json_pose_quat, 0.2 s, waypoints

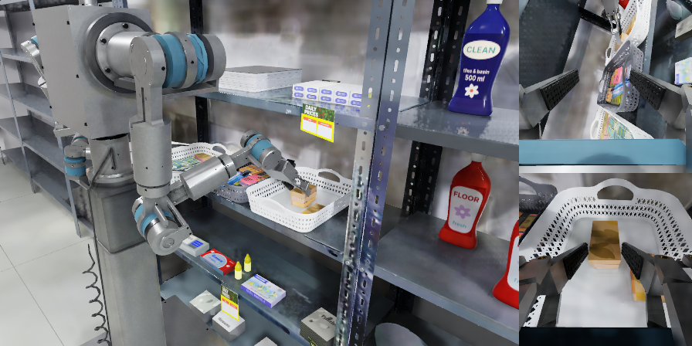R 511 -263 57, 74 12 -66, 16 -99 1, 58. L 271 41 150, 85 -51 -14, -28 -22 -93, 84. Camera -352 -954 551, 65 67 -37, 72 -69 1
{"right": {"position": [0.511, -0.263, 0.057], "rotation": [0.030, -0.908, -0.076, -0.410], "gripper": 0.058}, "left": {"position": [0.271, 0.041, 0.150], "rotation": [0.223, -0.478, 0.583, -0.618], "gripper": 0.084}}

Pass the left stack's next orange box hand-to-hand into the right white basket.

{"right": {"position": [0.510, -0.262, 0.058], "rotation": [0.032, -0.909, -0.073, -0.410], "gripper": 0.080}, "left": {"position": [0.271, 0.041, 0.149], "gripper": 0.086}}
